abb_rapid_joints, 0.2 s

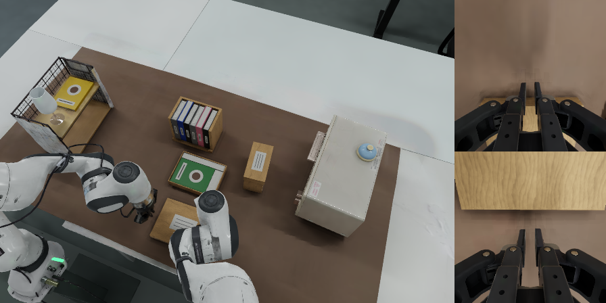R joints 22 -22 17 -160 9 140 -60, 288 -183 40, 0 1 -100, 100 5 0, 13. L joints -24 -10 -31 -147 -5 139 -140, 279 74 37, 2 1 -100, 100 4 2, 14. Camera 5 -341 1189, 46 19 -87, 38 -93 0
T_ROB_R: MoveAbsJ [21.7,-21.6,16.7,-160.1,8.7,139.9,-60.2], vmax, fine, tool0;
T_ROB_R: g_MoveTo 13.2;
T_ROB_L: MoveAbsJ [-24.5,-10.4,-31.4,-147.3,-5.5,138.8,-140.0], vmax, fine, tool0;
T_ROB_L: g_MoveTo 13.8;

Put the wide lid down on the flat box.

T_ROB_R: MoveAbsJ [21.1,-17.0,18.0,-159.8,7.8,144.2,-58.5], vmax, fine, tool0;
T_ROB_R: g_MoveTo 13.5;
T_ROB_L: MoveAbsJ [-24.0,-6.3,-31.9,-146.6,-3.9,141.5,-141.5], vmax, fine, tool0;
T_ROB_L: g_MoveTo 14.3;
